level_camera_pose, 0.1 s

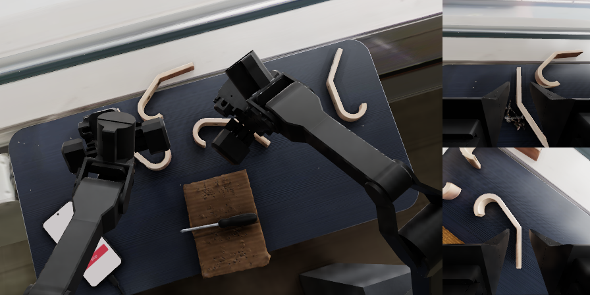R 43 861 268, -26 94 21, 61 0 79, 34. L -202 850 246, -18 72 67, 96 -1 26, 34. Camera 904, 0 97 24, 100 0 0
R511715317474594521561500579034 L450713312482572567596499526034

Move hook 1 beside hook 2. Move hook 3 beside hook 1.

R511717317474594521561500579033 L450716311482572567596500526033
